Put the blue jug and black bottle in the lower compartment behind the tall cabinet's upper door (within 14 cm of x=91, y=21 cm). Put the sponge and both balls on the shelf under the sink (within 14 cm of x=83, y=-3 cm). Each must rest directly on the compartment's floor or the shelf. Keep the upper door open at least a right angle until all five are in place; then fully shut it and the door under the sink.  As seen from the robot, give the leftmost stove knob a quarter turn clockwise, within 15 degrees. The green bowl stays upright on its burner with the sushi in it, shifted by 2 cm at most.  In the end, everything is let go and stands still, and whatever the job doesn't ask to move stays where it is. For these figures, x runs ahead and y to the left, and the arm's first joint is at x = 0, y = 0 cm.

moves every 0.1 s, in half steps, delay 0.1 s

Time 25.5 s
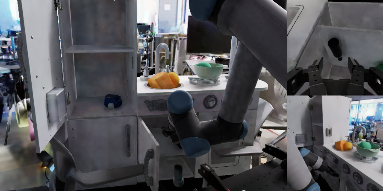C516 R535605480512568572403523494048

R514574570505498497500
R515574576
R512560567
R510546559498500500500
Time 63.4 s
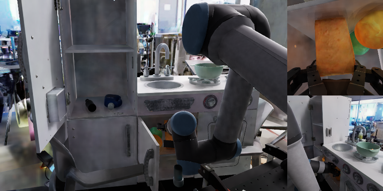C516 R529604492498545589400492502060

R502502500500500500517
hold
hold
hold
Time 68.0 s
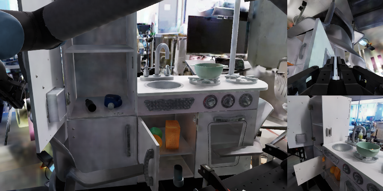C516 R419549402512577563402501518007

R499498504
hold
hold
hold
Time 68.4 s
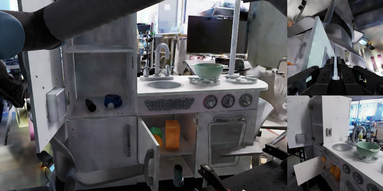C516 R419549403512576563402501518007

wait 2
R525502496
R551502497502498500500
R563502499
R569498500504496501500
R575496501
R579494502504494501500
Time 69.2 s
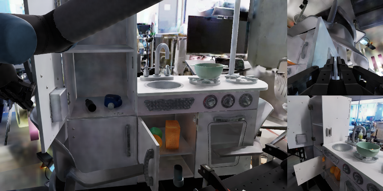C516 R425550403512576564401501517007

R589492504506494499500
R597492505506492499500
R610492511508490499500
R617492517508488499500
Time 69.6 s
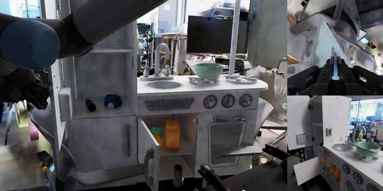C516 R435550403510574566401501514007

R621490526510488500500
R622490532510488500500
R621490542510488500500
R619492548510488500500
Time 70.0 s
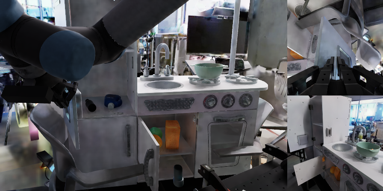C516 R449550406507572569400501510007

R616492557510488500500
R611492562510488500500
R605492570510486500500
R600492575510486502500
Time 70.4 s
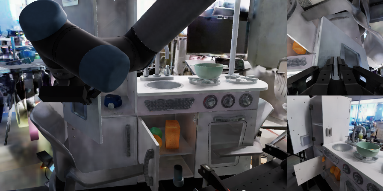C516 R462549413504569572400501505007

R595492582510486502500
R590494587510486502500
R585494594510488502500
R578494597510488502500
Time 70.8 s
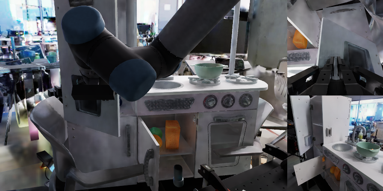C516 R474549423500566575400501499007

R571494604510488502500
R564494607510488500500
R556496609508488499500
R547498610508488499500
